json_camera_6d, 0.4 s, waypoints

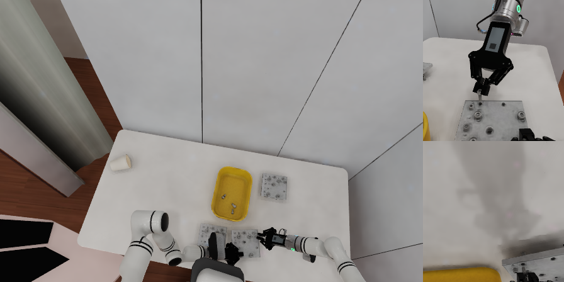R 206 407 1255, -69 8 72, -36 83 -43, 9. L 123 473 1230, 80 22 56, 7 89 -45, 0. Camera 1359, 2 -46 -89
{"right": {"position": [0.206, 0.407, 1.255], "rotation": [0.634, 0.551, 0.543, -0.356, 0.831, -0.428], "gripper": 0.009}, "left": {"position": [0.123, 0.473, 1.230], "rotation": [0.596, -0.403, -0.695, 0.072, 0.888, -0.454], "gripper": 0.000}}

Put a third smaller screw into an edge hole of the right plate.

{"right": {"position": [0.205, 0.409, 1.258], "rotation": [0.633, 0.554, 0.541, -0.358, 0.829, -0.429], "gripper": 0.000}, "left": {"position": [0.120, 0.475, 1.231], "rotation": [0.605, -0.404, -0.687, 0.071, 0.886, -0.458], "gripper": 0.000}}
